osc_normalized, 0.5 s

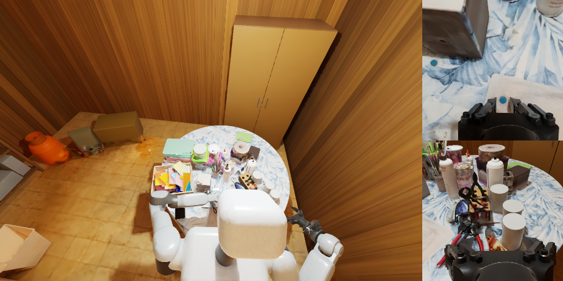R 298 -452 208, 75 31 -59, 39 -92 2, 89. L 404 15 24, 30 1 -95, 4 -100 0, 26. Camera -83 59 1308, 67 0 -74, 2 -100 2

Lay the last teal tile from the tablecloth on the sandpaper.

[0.000, 0.000, 0.000, 0.000, 0.000, 0.000, -1.00, 0.162, 0.363, 0.057, 0.023, -0.234, 0.064, 0.39]
